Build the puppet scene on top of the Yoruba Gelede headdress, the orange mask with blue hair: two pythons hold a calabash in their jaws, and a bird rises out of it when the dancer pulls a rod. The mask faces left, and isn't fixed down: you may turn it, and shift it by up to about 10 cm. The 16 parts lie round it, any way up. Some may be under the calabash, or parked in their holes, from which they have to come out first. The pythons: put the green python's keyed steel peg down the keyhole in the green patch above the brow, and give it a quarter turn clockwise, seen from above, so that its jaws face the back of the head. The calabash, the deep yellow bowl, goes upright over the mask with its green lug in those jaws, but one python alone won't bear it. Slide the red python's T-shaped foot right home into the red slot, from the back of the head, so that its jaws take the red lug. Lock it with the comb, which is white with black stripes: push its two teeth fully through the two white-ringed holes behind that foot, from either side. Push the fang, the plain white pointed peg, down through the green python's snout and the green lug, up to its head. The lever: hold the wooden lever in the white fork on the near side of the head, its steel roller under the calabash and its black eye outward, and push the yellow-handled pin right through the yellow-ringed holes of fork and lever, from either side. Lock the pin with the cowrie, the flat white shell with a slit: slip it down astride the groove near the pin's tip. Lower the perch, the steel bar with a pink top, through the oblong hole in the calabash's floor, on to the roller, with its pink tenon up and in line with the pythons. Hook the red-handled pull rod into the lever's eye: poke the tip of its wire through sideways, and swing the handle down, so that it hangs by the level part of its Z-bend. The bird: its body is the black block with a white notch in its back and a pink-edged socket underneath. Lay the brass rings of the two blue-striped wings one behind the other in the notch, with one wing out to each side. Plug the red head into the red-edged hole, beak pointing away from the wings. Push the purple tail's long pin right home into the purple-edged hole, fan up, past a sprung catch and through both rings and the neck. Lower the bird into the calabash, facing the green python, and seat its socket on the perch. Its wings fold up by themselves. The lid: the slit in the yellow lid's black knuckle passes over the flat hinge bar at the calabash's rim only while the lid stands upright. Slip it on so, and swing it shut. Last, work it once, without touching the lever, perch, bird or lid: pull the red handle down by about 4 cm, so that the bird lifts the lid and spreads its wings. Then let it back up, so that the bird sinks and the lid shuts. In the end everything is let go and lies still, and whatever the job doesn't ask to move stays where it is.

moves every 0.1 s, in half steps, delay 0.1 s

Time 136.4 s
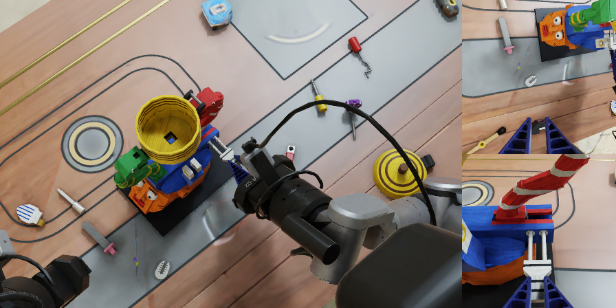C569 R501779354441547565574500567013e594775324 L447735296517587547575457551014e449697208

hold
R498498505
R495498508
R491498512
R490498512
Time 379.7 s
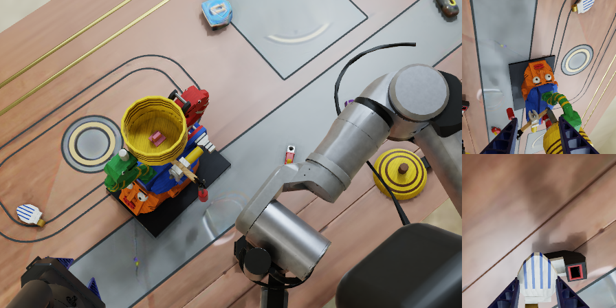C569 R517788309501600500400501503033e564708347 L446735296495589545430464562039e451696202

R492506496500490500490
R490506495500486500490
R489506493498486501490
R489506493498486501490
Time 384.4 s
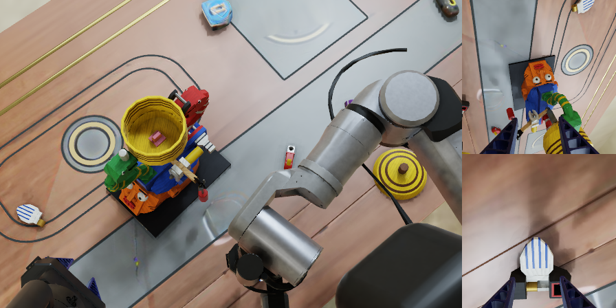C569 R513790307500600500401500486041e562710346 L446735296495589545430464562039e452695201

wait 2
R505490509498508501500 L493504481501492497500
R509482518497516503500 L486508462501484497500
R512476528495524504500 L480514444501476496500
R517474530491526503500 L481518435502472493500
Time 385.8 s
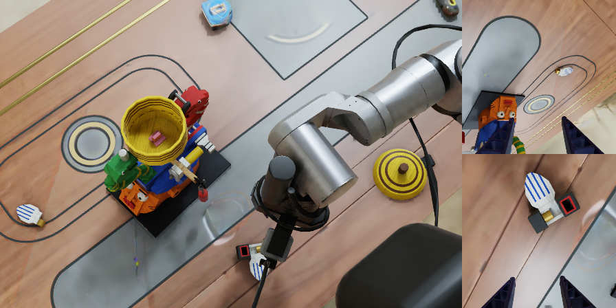C569 R522775324491599487408496539041e586704356 L432747276480587545405471513045e471680182

R519468540489536506500 L466558517504466492500
R519466540491536505500 L467558527505468492500e460520531
R519468540491534503500 L465558527505468492500e455534533
R510480526492522503500 L478536516502480495500
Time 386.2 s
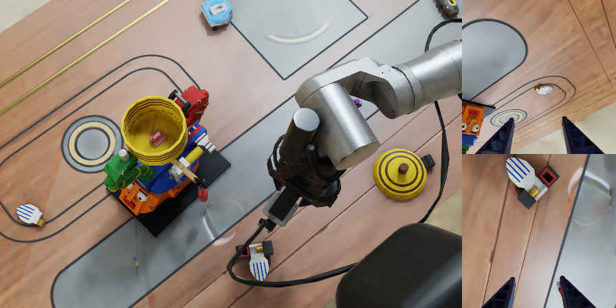C569 R526769332484597484421497561041e597703358 L424759279473587542404476488045e465683187

R510480526493522505500 L483534523502480495505
R513474529491528503500 L470542534504472494505
R510478528494522502500 L483538530502480493500
R511480526494522502500 L479534531502480495500
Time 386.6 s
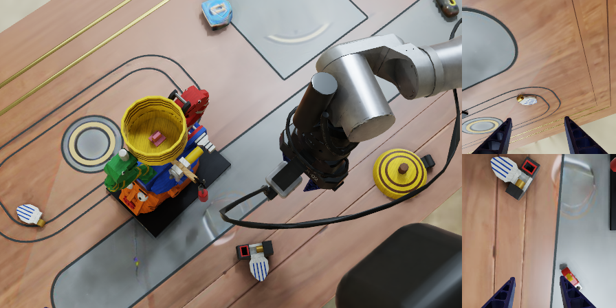C569 R529764338479596482432499574041e605701357 L420767284470587538406481471050e456694192

R515476531492528503500 L471538543504474494500
R510478528493524505500 L481534537504478494500
R510478528493524505500 L480530539505478496500
R514474533491530503500 L477538547504472494500
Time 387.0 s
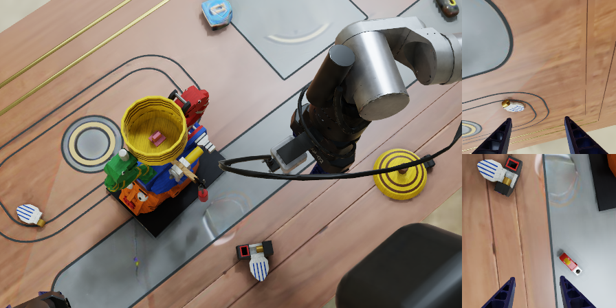C569 R531760343474595482445501584041e611700356 L415774291467588535412484455050e450706199

R510478528492524503500e524504496 L486534539504480494500
R512480528495522504500e522504496 L483528542504478494500
R516476532493528505500 L480532552504472494500e489564570
R512478528492524503500 L491528546502480495500e494554560
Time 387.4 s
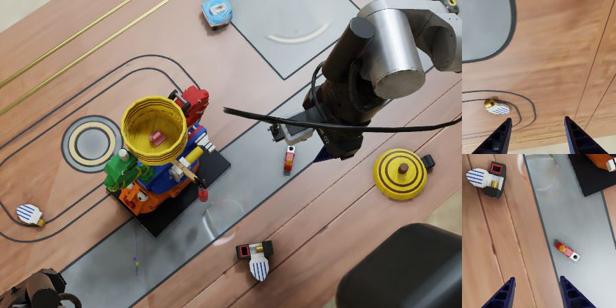C569 R534755349468593482462504592041e616699355 L411781299464588531421489440050e447717210

R510478526492522503500 L489522546502478495500
R513476531492526503500 L485522559504472494500
R513478529495524504500 L494522555504478494500
R511480526494522502500 L496514553503480497500
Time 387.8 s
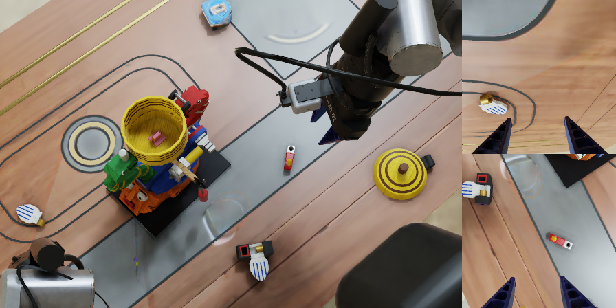C569 R537750355463592484478508597041e621698354 L409786310463589527432494427050e446727224

R512478528492524503500 L500512564502476495500
R513476529493524505500 L508512574504478494500e526534595
R513476529493524505500 L502510571502476495500e534532594
R513478529492524503500 L504512571504474492500
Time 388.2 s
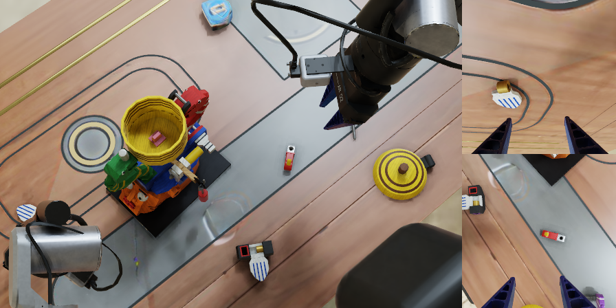C569 R539746360459590486494513599041e624696352 L408789322461589522445497417050e450732241

R513478529492524503500 L502506570504476494500
R507486519496514501500 L500504540501486497500
R507482521497518503500 L501502515
R511478526495522504500 Le508516505
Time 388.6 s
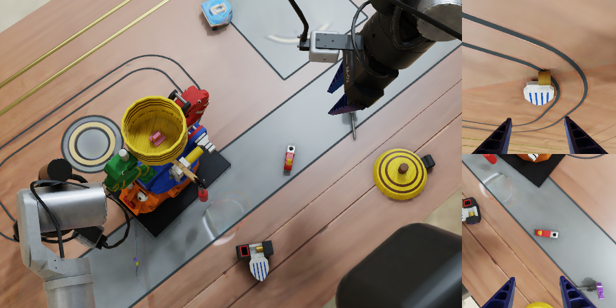C569 R542742365456589488508517598041e627695351 L409791333462590519456500410050e456733255

R513476529495522504500 Le508520504
R505486515496512501500 L505504502
R504488511496510501500
R505488513496512501500
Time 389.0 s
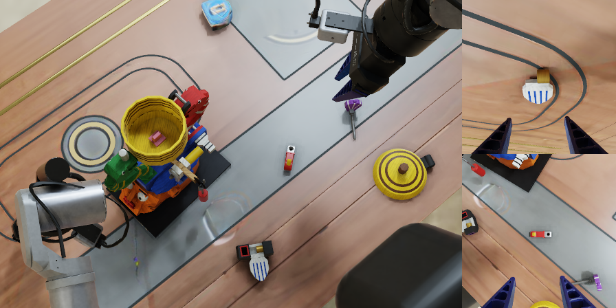C569 R544739369453588491519520596041e628694350 L409791333462590519456500410050e458735256

R505488515496512501500
R505488513496510501500 Le507516502
R504490511497510503500 Le507520502
R504490511499510503500 L504504499
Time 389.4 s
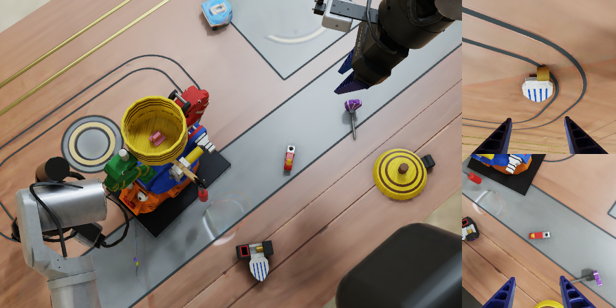C569 R545737371452587492526523594041e629694350 L409790333461590519456500410050e458736257

R506492511498508501500
R503494509498506501500
R502494506
hold
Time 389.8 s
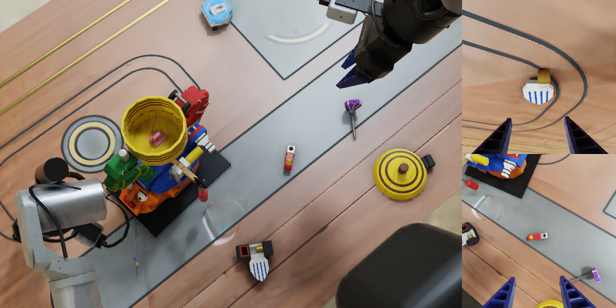C569 R546736373451587493530524592041e629694349 L409791333462590519456500410050e459737257

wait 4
L496514501
L492526503
L492534503
L492530503
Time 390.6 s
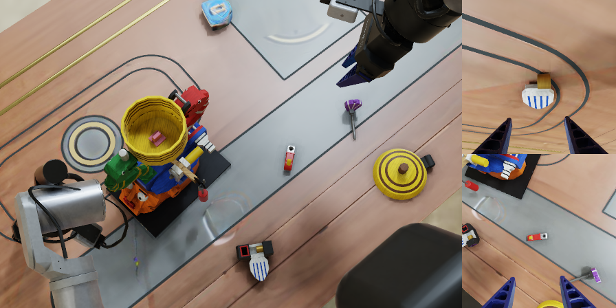C569 R546735373450587494531524592041e629694349 L408794333462590519456500410050e459738257

L492526503
L494520502e514510514
L497514503e514510514
L501514504
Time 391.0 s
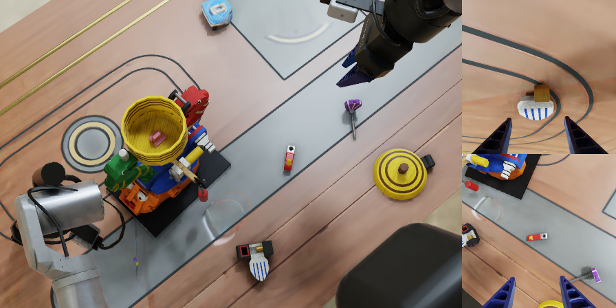C569 R546735373450587494531524592041e630694349 L406798334461590519456499410050e461739259

L497514503
L495514504
L495512504
L498506505500500500460
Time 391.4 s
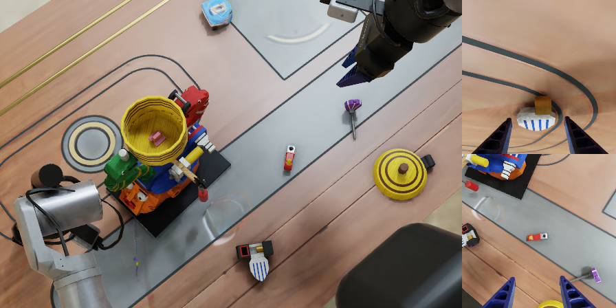C569 R546735373450587494531524592041e630694349 L405801334462591518456500410050e462740260

L501502504498500501460
L505502502499500498463
L505502502500502500468
L503500501500500500468
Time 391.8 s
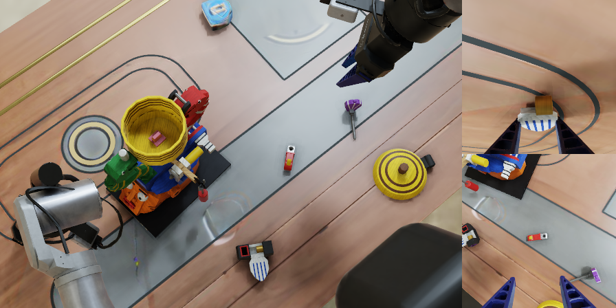C569 R546735373450587494531524592041e630694349 L405801335461590518456499410033e463739261

L500502500500500500468
hold
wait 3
L499486498
L500470500
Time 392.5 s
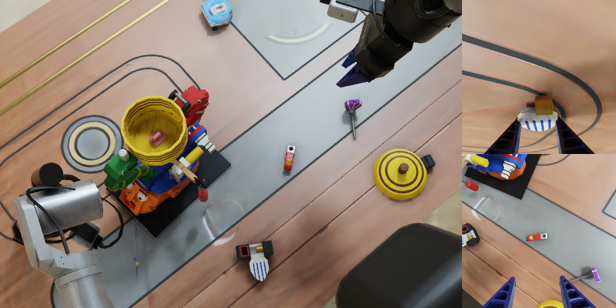C569 R546735373450587494531524592041e630694349 L405801335462591518456499410033e462739261

L507444495502504499490
L517426489503510501490
L530442472503518503490
L547464464503524503490
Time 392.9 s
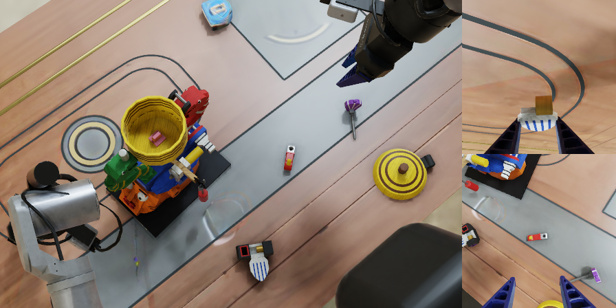C569 R546735373450587494531524592041e630694349 L408791332462590520452499412033e459739256

L549476454503524501490
L554474461503524501490e487530435
L557476462503524501490e491526440
L560478466504526501490
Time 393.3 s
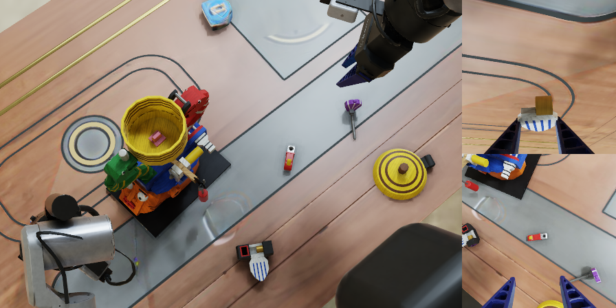C569 R546735373450587494531524592041e630694349 L418786323466590527438500422033e454744242

L561480469503524503490
L567486474503522503490
L571488479503522501490
L568490482503520501490e491494465
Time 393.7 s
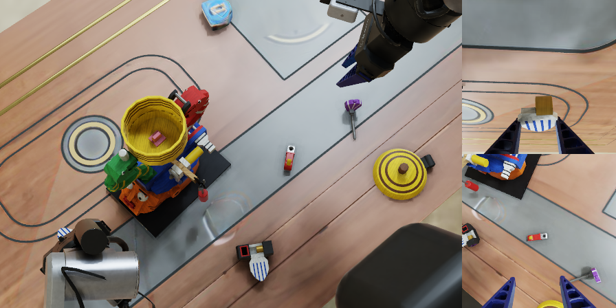C569 R546735373450587494531524592041e630694349 L431783317470589534426501433033e453747232

L571492489503520501490e492490471
L572496489501522504490
L574498492501520502490
L575500496501518502490
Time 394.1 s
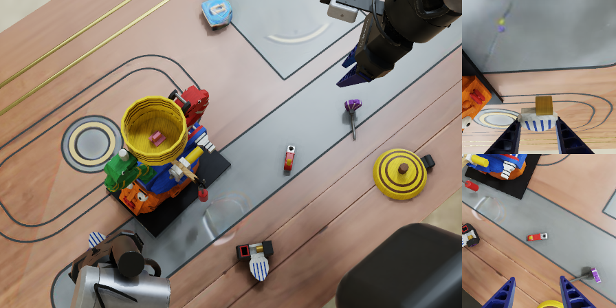C569 R546735373450587494531524592041e630694349 L445782315474589539417501444033e453747227

L575502501503516501490
L577504502502516499490e500500506
L576504504500516500490e500498513
L573502508501518502490
